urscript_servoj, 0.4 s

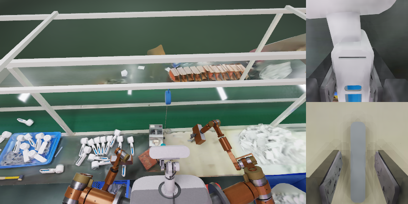R joints 160 -59 -99 -75 57 98 -67, 499 -301 20, -1 38 -92, 100 1 -1, 27. L joints 41 99 -71 -118 1 133 -37, 283 298 57, -1 1 -100, 1 -100 -1, 18. Camera -113 63 1297, 65 -1 -76, -3 -100 -1
servoj([2.7913, -1.0361, -1.7336, -1.3046, 0.9921, 1.7141, -1.1773]) # right
rq_move(174) # right
servoj([0.7073, 1.7232, -1.2425, -2.0579, 0.0257, 2.3126, -0.6536]) # left
rq_move(200) # left

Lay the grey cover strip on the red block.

servoj([2.7689, -1.0664, -1.6769, -1.2953, 0.9409, 1.7228, -1.2162]) # right
rq_move(231) # right
servoj([0.5425, 1.8202, -1.1552, -2.0130, 0.0100, 2.4551, -0.8129]) # left
rq_move(241) # left
